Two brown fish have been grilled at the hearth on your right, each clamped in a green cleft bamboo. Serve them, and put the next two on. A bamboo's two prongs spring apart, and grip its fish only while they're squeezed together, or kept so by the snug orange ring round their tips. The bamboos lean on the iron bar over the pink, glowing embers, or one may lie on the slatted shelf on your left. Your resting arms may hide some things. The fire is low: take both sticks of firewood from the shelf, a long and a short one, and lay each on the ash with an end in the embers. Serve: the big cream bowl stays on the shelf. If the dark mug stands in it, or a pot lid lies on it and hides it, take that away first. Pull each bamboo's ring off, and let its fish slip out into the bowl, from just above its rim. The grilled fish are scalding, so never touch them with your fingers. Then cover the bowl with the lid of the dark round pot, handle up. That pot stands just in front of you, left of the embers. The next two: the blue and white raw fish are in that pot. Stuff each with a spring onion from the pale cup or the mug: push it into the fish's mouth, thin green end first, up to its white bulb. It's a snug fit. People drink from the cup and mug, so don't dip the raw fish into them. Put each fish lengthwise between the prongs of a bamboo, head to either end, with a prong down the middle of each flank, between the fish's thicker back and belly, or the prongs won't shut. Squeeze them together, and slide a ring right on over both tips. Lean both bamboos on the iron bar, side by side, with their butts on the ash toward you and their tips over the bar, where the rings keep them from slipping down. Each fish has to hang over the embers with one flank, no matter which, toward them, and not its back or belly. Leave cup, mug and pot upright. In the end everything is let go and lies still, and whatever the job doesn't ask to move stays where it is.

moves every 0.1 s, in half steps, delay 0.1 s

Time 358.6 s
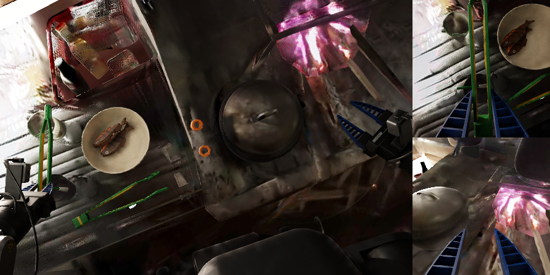C578 R585713311434535566571500571046e616674201 L394728264498586550600501503028e403657166

L407550432497456497490
L436594450485470494490
L464618469475482492490
L483622486473490491490
L487616495475492492490
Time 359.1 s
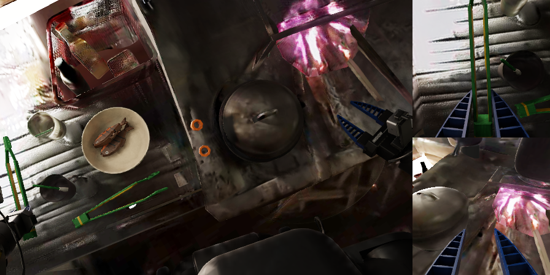C578 R585713311434535566571500571046e616674201 L376747251488592538595500531028e407663165

L492594498483496494490
L498572501493498496490
L498552501
L502540500
L501520502
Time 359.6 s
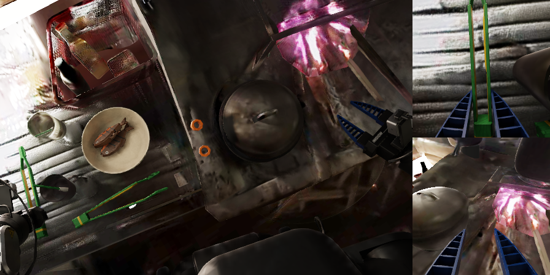C578 R585713311434534566571500571046e616674201 L374767250490596528594499535028e409673177

L502506500
hold
hold
hold
L500500500500502502520
L500500500500502502520
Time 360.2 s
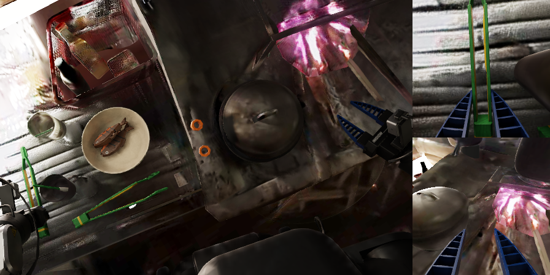C578 R585713311434534566571500571046e616674201 L374769250490596528594500534029e409674178

L500500500500500500516
hold
hold
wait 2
L501484496
L501468494
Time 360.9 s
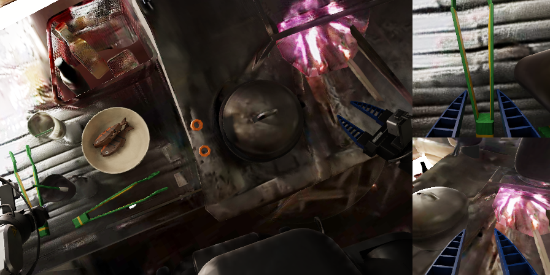C578 R585713311434534566571500571046e616674201 L374768250490596528594500534046e409673177

L515440489500504500500
L529420482500506500500
L561420476502514499500
L593428471504522499500
L611438482505526497500
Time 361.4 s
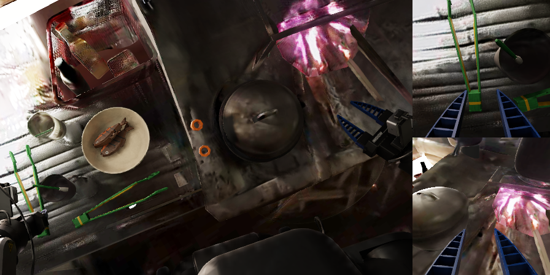C578 R585713311434534566571500571046e616674201 L384752246493595530596499528046e407664167

L614442497507528498500
L617448520509530498505e507496481
L618456533507532498505e505512503
L619456545509532496500
L620456550511532497500
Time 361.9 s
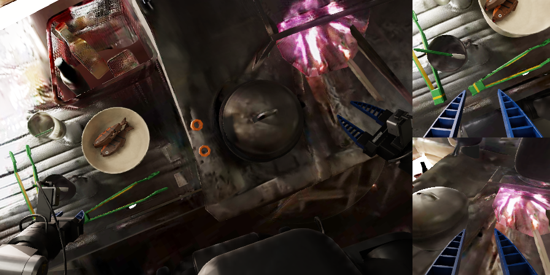C578 R585713311434534566571500571046e616674201 L414738249504593536600495501051e407660160

L620456548509532496500
L620456548510534494500
L620454550512534495500
L618456547511532497500
L620454550511532497500
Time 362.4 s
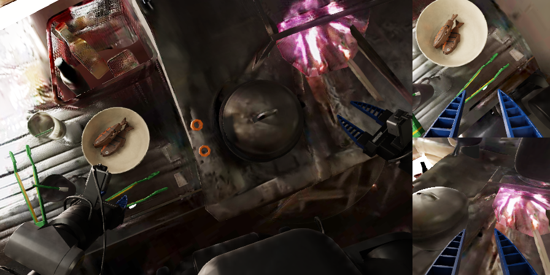C578 R585713311434534566571500571046e616674201 L445728260519590540596492472051e406667173

L622454548511534497500
L622454548511534497500e502512610
L620454548509532496500e507502617
L618454547511534497500
L620454548511534497500
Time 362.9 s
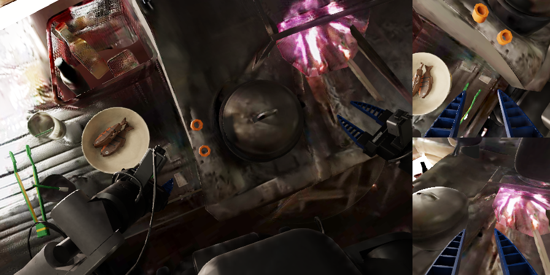C578 R585713311434534566571500571046e616674201 L476717272533585540584493445051e409672198

L621456546509532496500e539492619
L619456545509532496500e542478615
L617456545511534498500
L619456545511534497500
L613466560506532499500
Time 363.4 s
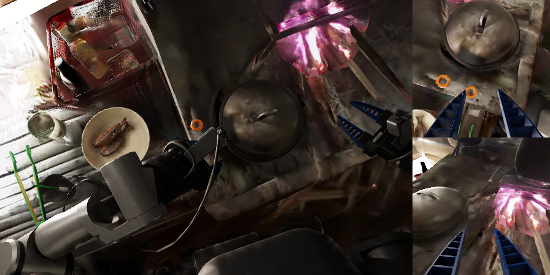C578 R585713311434534566571500571046e616674201 L507706283547581535564496423051e422671226

L603478574505530503500e571442599
L581490581503524505500e564436585
L558502582502520509500
L541504561501514506500
L527502540500508502500
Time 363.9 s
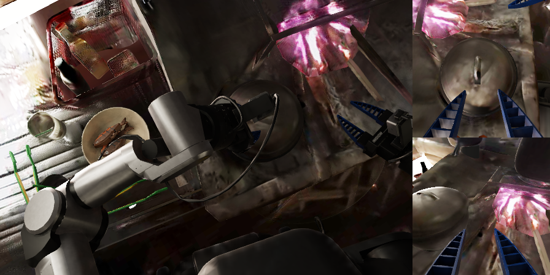C578 R585713311434534566571500571046e616674201 L528703301552582525544500410051e439661246

L512502519
L504500507e500484508
Le497484505
L495498503
hold
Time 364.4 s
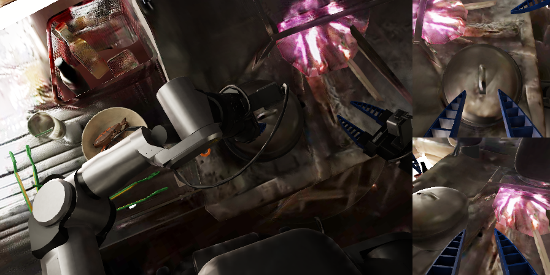C578 R585713311434534566571500571046e616674201 L531704305552582524541500409051e443658249

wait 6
L512512503500502500500
L521524507500504500500
L529540509
L532548512500502502500
L529544509e529504507
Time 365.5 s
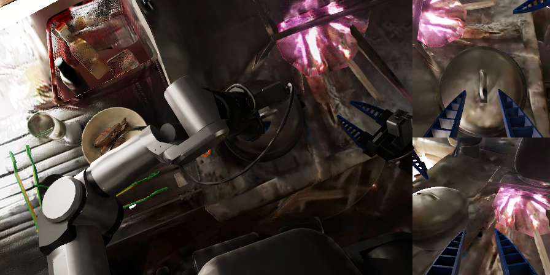C578 R585713311434534566571500571046e616674201 L535709307553582523540500408051e447659250

L523536508
L511520505500502500460
L504506499500502500460
L500502500500500500463
L500502500500500500483
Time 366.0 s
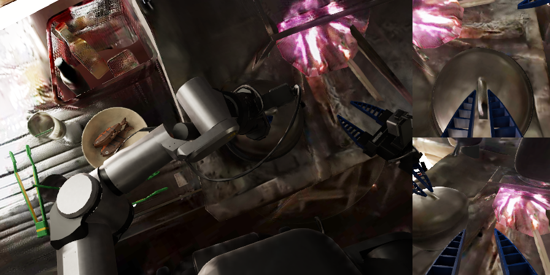C578 R585713311434534566571500571046e616674201 L539714308553582522539500408016e451660251

L500502500500500500488
L500500500500500500488
L500500500500500500488
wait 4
L500484500
L500468498
L494434484508500483490
L485412468513500470490
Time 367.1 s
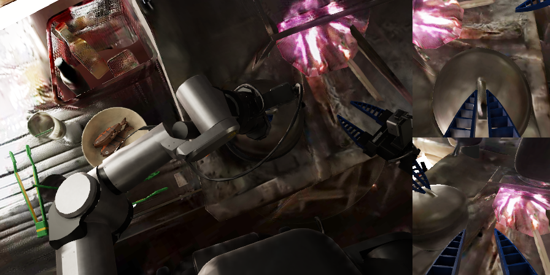C578 R585713311434534566571500571046e616674201 L539710307554581523539500408014e448660250

L461406449518500459490
L447402438520500453490
L407450451509498473490
L380490467501500494490
L368516485496498507490
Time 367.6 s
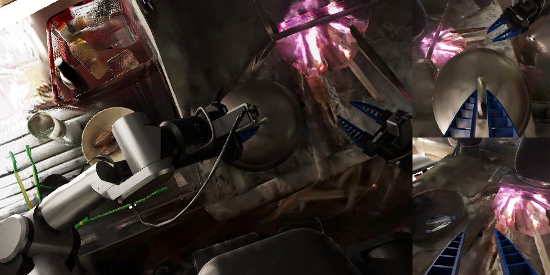C578 R585713311434534566571500571046e616674201 L524691295574560531538500408014e423665233

L371524489495498513490
L370530491494498517490e454486446
L368530493492498517490e461488447
L368530493492498515490
L368530493492496515490
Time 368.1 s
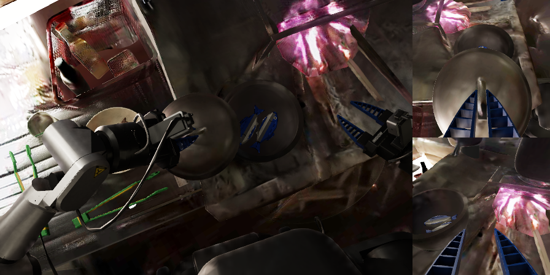C578 R585713311434534566571500571046e616674201 L490699292566570527538500407014e409660219

L368530491492496515490
L368530491494498515490
L374544500495498513490
L380556510493498511490
L400576523494498507490
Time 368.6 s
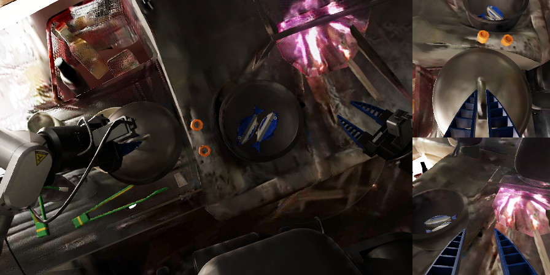C578 R585713311434534566571500571046e616674201 L456709291555580524538501408014e403656211

L417590536497498503490
L439594539
L447590541
L471572528
L487554513498496501490
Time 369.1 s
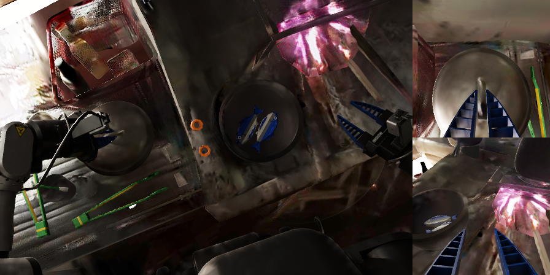C578 R585713311434534566571500571046e616674201 L438732299553582522538500408014e410662219

L498536508
L501526504
L501512504
L501502504
hold
